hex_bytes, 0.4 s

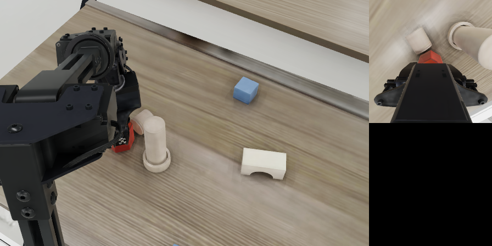R -98 547 413, 1 100 -2, 27 -2 -96, 37. Camera 583, 0 79 61, 100 0 0

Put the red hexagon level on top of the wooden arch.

8487EC5547CD7ED7347E8
